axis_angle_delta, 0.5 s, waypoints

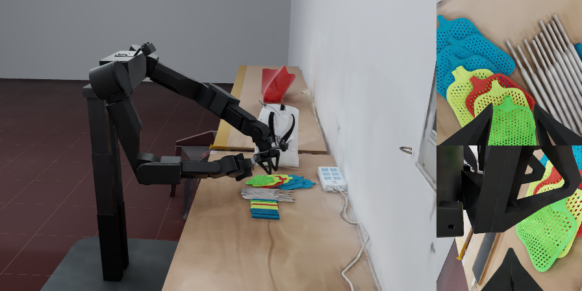R 513 0 77, 46 80 -38, 36 -56 -75, 0. L 608 -10 77, 33 -21 -92, -51 -86 1, 48. Camera 573 -1763 821, -10 93 -34, 99 11 0

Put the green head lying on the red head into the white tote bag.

right rotation: 0.53 0.64 0.56 0.2
left position: 0.0 0.4 -0.6; rotation: 0.93 0.30 0.20 0.9; gripper: 4.8
